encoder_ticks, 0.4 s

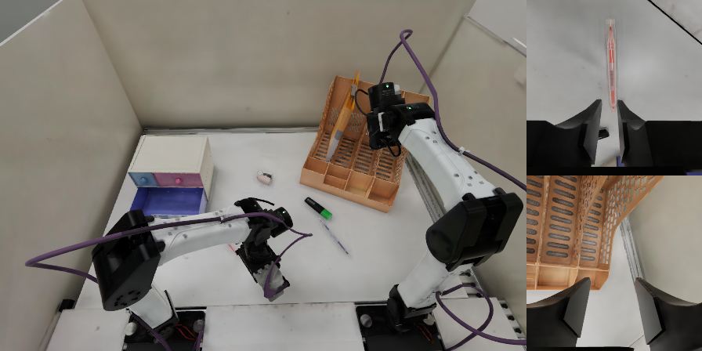R joints 9 98 101 -54 38 0, 416 -344 263, 58 -53 -61, -26 -84 48, 54. L joints -59 94 65 -62 9 90, 148 72 64, -15 -7 -99, -52 86 2, 21. Camera -124 53 795, 62 -2 -78, -3 -100 0
2147,3167,3196,1437,2482,2054,54,1373,3113,2782,1345,2155,3067,21

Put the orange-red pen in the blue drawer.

2147,3167,3196,1437,2482,2054,55,1370,3104,2764,1361,2153,3056,21
